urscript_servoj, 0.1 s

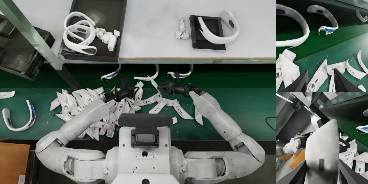R joints -4 -57 25 118 -90 -33 30, 444 -102 305, 19 98 -5, 64 -16 -75, 47. L joints 11 51 -42 -122 83 24 -15, 480 42 195, 53 -71 -45, -49 -70 53, 38. Camera 16 15 1386, 34 1 -94, 0 -100 -1
servoj([-0.0755, -0.9928, 0.4421, 2.0519, -1.5678, -0.5690, 0.5314]) # right
rq_move(123) # right
servoj([0.1919, 0.8884, -0.7265, -2.1215, 1.4440, 0.4222, -0.2586]) # left
rq_move(147) # left

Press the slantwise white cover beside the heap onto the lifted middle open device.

servoj([-0.0967, -1.0425, 0.4338, 2.1364, -1.5227, -0.5910, 0.4399]) # right
rq_move(138) # right
servoj([0.3149, 0.8882, -0.7759, -2.0513, 1.3706, 0.5695, -0.1782]) # left
rq_move(142) # left
